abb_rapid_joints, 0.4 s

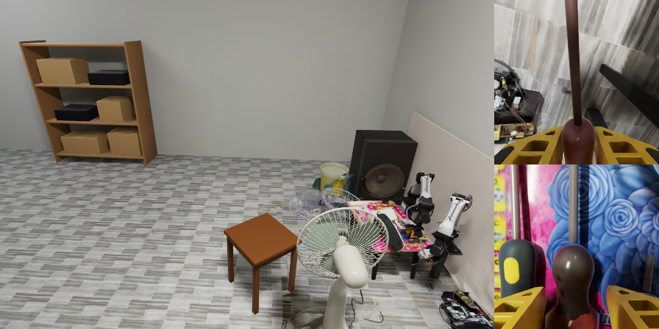R joints 68 126 94 -45 17 61, 220 176 333, 34 10 -94, 10 -99 -7, 41. L joints 43 101 51 -46 9 28, 200 394 303, 4 -17 -98, 26 -95 18, 20. Camera 1353 1783 1640, 0 -90 -43, -100 0 0
T_ROB_R: MoveAbsJ [67.6,126.2,94.0,-45.0,16.6,60.7], vmax, fine, tool0;
T_ROB_R: g_MoveTo 41.1;
T_ROB_L: MoveAbsJ [43.0,100.6,51.4,-46.3,9.0,28.2], vmax, fine, tool0;
T_ROB_L: g_MoveTo 19.6;

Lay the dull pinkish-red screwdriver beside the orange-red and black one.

T_ROB_R: MoveAbsJ [66.7,118.4,97.8,-56.2,16.0,65.2], vmax, fine, tool0;
T_ROB_R: g_MoveTo 57.6;
T_ROB_L: MoveAbsJ [39.5,87.0,47.7,-56.0,9.9,30.4], vmax, fine, tool0;
T_ROB_L: g_MoveTo 0.0;
